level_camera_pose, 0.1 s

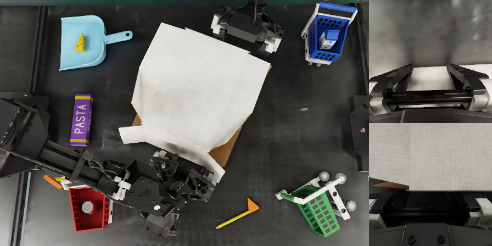R 103 702 332, -20 85 -48, -92 1 40, 64. L -11 788 88, 19 89 41, -90 0 43, 63. Camera 802, -3 97 24, 100 3 0
R526676333480585452408501540064 L497697272519589541410500543063

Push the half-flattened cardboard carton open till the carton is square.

R525675333479585452408500540064
